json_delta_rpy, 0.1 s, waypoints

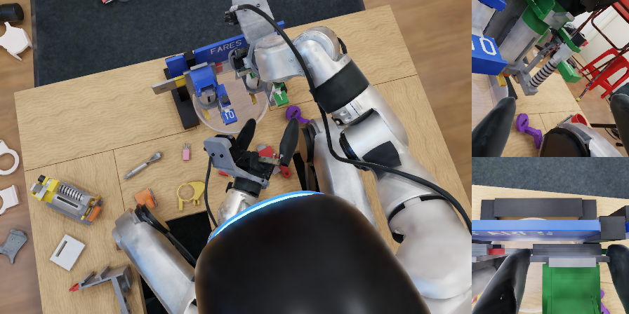R 405 -117 358, 55 -3 -83, -5 -100 0, 59. L 276 -99 330, 72 -69 -3, -51 -57 64, 83. Camera 118 34 942, 21 -9 -97, -38 -92 0

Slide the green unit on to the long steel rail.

{"right": {"position": {"x": -0.4, "y": 3.4, "z": -0.8}, "rotation": {"roll": -0.1, "pitch": 0.1, "yaw": 0.7}, "grip": 0.81}, "left": {"position": {"x": -0.1, "y": 0.2, "z": -0.3}, "rotation": {"roll": 0.1, "pitch": 0.0, "yaw": -0.1}, "grip": 0.99}}
